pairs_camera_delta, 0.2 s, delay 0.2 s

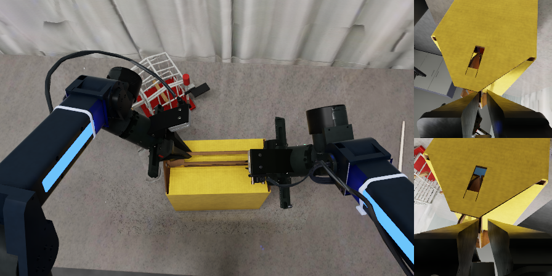R 92 55 670, -69 12 71, 3 99 -13, 11. L -45 32 681, 73 41 55, -2 -79 61, 10. Camera 873, -2 -39 -92

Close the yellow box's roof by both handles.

R: position x=+36 y=-7 z=-27 rotation rx=-3.0 ry=-0.3 rz=+0.5 grip=-1 | L: position x=-37 y=-11 z=-21 rotation rx=+2.4 ry=-0.3 rz=-0.1 grip=-1
